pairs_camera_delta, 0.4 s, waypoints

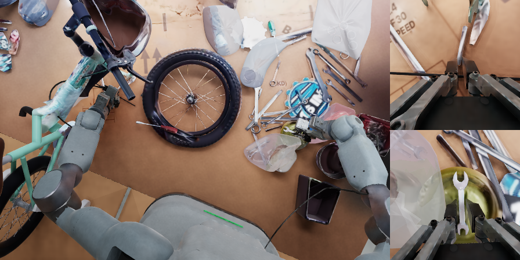R 444 9 1276, -29 4 95, 35 -93 15, 16. L -356 -183 1302, 12 -53 84, 88 44 16, 8. Camera 1304, 0 -5 -100

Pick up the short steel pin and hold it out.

R: position x=-2 y=-1 z=+0 rotation rx=-0.2 ry=-0.1 rz=+0.0 grip=-1 | L: position x=+2 y=+2 z=+1 rotation rx=-0.5 ry=+0.6 rz=+0.5 grip=-8
